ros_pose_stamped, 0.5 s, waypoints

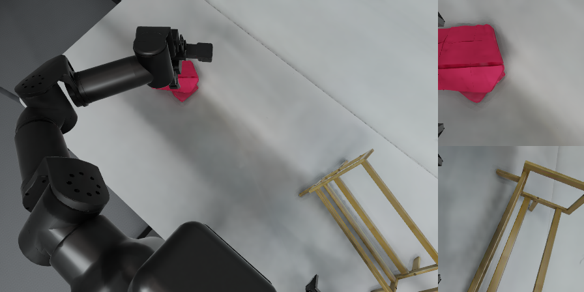R 246 -330 144, 77 22 -60, 27 -96 -1, 107. L 425 452 154, 8 2 -100, -77 -63 -8, 99. Camera 174 48 1052, 17 15 -98, 66 -75 0
right_pose: {position: {x: 0.2463, y: -0.3301, z: 0.1439}, orientation: {x: -0.885, y: -0.120, z: -0.445, w: 0.065}}
right_gripper: {position: 0.1066}
left_pose: {position: {x: 0.4252, y: 0.4516, z: 0.1535}, orientation: {x: -0.903, y: 0.428, z: -0.034, w: 0.027}}
left_gripper: {position: 0.0993}

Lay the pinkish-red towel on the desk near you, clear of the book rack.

left_pose: {position: {x: 0.4287, y: 0.4648, z: 0.1534}, orientation: {x: -0.907, y: 0.419, z: -0.023, w: 0.029}}
left_gripper: {position: 0.1001}
